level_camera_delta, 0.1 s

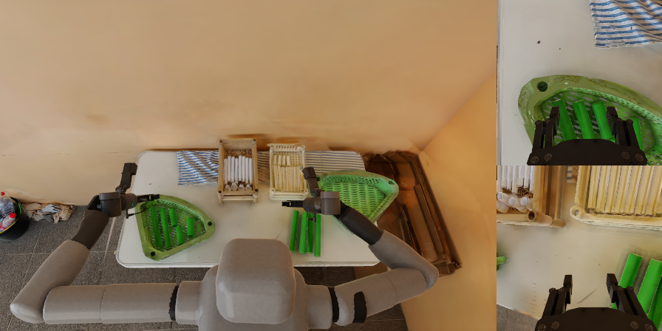R 179 1095 479, -36 85 37, 93 34 14, 43. L -392 1104 512, 16 85 50, 98 -18 -2, 60. Camera 1259, 1 86 52, 100 -1 0

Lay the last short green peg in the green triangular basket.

done
